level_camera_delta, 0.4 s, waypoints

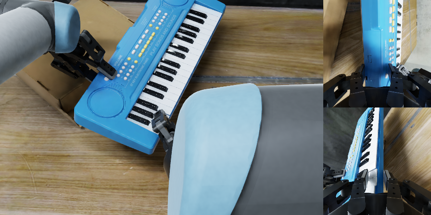R 9 671 464, -27 37 89, 53 83 -18, 30. L -116 651 566, 74 62 -26, 57 -78 -24, 40. Camera 794, 0 80 60, 100 0 0

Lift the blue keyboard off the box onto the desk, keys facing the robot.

R484499472501523500499 L511503494500523499463
